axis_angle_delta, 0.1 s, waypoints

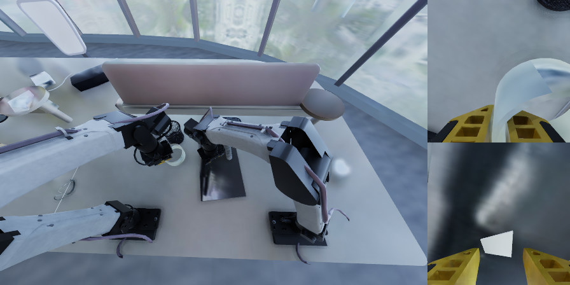R 254 12 18, -1 -7 -100, 53 -85 6, 39. L 219 211 84, 2 0 -100, 51 -86 1, 7. Camera 57 1 560, 45 1 -89, 2 -100 0

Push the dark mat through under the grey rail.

right position: -1.4 0.4 4.7; rotation: 0.54 -0.81 -0.22 9.1; gripper: 4.0
left position: 0.0 0.0 0.0; rotation: -0.63 0.78 0.01 0.1; gripper: 0.3
